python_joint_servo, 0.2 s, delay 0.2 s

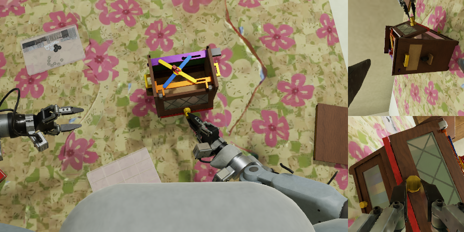R joints -55 44 -46 88 -28 -2 36, 364 -48 177, 76 61 -23, 44 -21 87, 17. L joints 15 -13 69 -79 67 -43 -55, 335 263 294, 18 -93 -33, -20 30 -93, 101. Camera 97 6 1200, 26 0 -97, -2 -100 0
right.servo_j([-0.963, 0.763, -0.798, 1.531, -0.496, -0.034, 0.633])
right.gripper.move(0.017)
left.servo_j([0.266, -0.231, 1.204, -1.370, 1.163, -0.750, -0.965])
left.gripper.move(0.101)

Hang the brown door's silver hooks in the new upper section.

right.servo_j([-0.962, 0.879, -0.805, 1.309, -0.604, 0.032, 0.832])
right.gripper.move(0.000)
